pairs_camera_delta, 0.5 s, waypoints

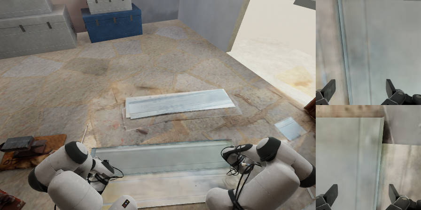R 604 486 1243, -3 50 86, 13 86 -49, 89. L -404 536 1198, 1 50 87, 0 -87 50, 89. Camera 1292, 0 -68 -73

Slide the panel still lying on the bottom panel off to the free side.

R: position x=-1 y=-3 z=+3 rotation rx=+0.1 ry=+3.0 rz=+2.4 | L: position x=+9 y=-6 z=+4 rotation rx=+0.0 ry=-2.9 rz=-2.4
